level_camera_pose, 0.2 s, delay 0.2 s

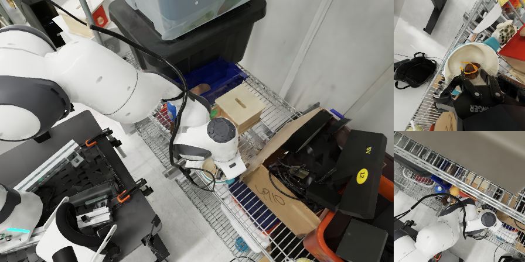R 97 823 334, 11 99 12, 28 -15 95, 53. Camera 855, 0 86 51, 100 0 0
R524706334511599512528485595053

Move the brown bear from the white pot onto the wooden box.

R524708334511598513527484595040
